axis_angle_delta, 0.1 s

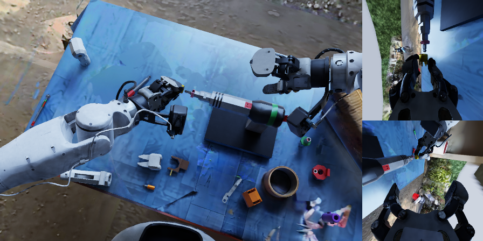R 542 -128 280, -1 90 -45, 0 45 90, 120. L 541 56 154, 70 -58 -42, -49 4 -87, 21. Camera 232 -15 857, 30 5 -95, 17 -98 0

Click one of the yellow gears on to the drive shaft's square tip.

right position: 0.0 0.0 0.0; gripper: 12.0
left position: -0.2 0.0 -0.3; rotation: -0.10 -0.96 -0.28 3.6; gripper: 0.0
